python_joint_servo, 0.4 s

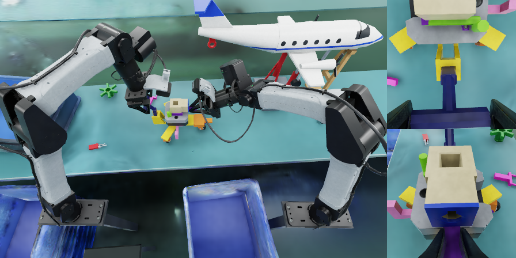R joints 38 114 80 -8 -43 -33, 326 6 135, 0 87 -49, 100 1 1, 13. L joints -34 117 117 -86 8 56, 323 157 174, -1 -16 -99, -100 -1 1, 67. Camera -85 -3 714, 49 1 -87, 1 -100 -1
right.servo_j([0.671, 1.993, 1.391, -0.145, -0.751, -0.568])
right.gripper.move(0.013)
left.servo_j([-0.588, 2.037, 2.042, -1.493, 0.144, 0.969])
left.gripper.move(0.067)

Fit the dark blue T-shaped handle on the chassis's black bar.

right.servo_j([0.671, 1.993, 1.392, -0.145, -0.748, -0.568])
right.gripper.move(0.000)
left.servo_j([-0.588, 2.040, 2.042, -1.497, 0.142, 0.969])
left.gripper.move(0.074)
